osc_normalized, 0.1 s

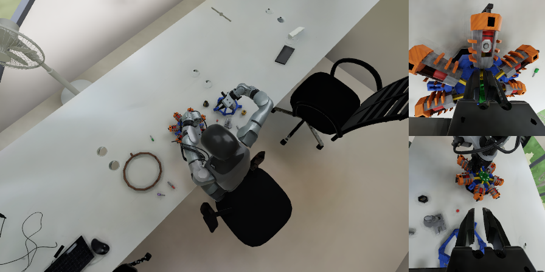R 257 -212 148, 24 74 -63, 93 2 38, 13. L 279 -11 56, 4 26 -97, 37 90 25, 7. Camera -76 196 1235, 23 -20 -95, -68 -74 -1

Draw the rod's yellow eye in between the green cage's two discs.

[0.000, 0.000, 0.000, 0.000, 0.000, 0.000, 0.66, 0.000, 0.000, 0.000, 0.002, -0.001, -0.004, 1.00]
